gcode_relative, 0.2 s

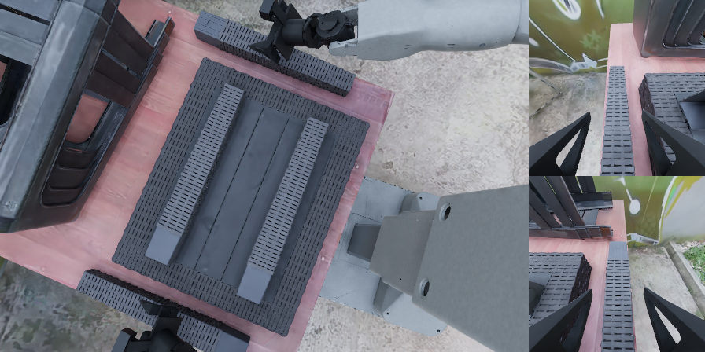R 553 -381 123, 82 -5 -57, -5 -100 1, 77. L 594 337 127, 81 -6 -58, -8 -100 0, 77. Camera 397 37 967, 4 -11 -99, -95 -32 -1

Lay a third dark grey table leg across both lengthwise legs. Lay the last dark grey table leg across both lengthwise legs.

T1 G91 G1 X-1.6 Y-3.7 Z-14.5 A0.0 B1.3 C-0.5 S77.9
T2 G91 G1 X0.5 Y1.7 Z-13.9 A0.0 B1.5 C0.7 S78.2
